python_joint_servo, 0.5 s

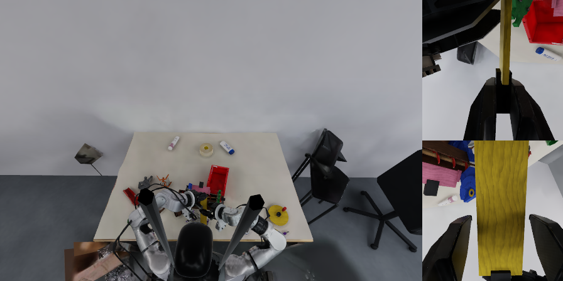R joints -91 -79 44 -29 -30 -46 32, 241 -9 250, 38 72 -58, -69 64 35, 48. L joints -109 62 -48 -6 15 -51 -60, 274 -5 297, 48 -61 -62, 57 76 -30, 11. Camera -49 -47 1061, 65 3 -76, 6 -100 1
right.servo_j([-1.583, -1.381, 0.762, -0.500, -0.532, -0.798, 0.556])
right.gripper.move(0.048)
left.servo_j([-1.899, 1.077, -0.830, -0.111, 0.261, -0.887, -1.042])
left.gripper.move(0.011)

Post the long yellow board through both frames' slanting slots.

right.servo_j([-1.599, -1.475, 0.726, -0.484, -0.473, -0.874, 0.516])
left.servo_j([-1.826, 1.195, -0.794, -0.086, 0.225, -0.902, -0.990])
left.gripper.move(0.000)
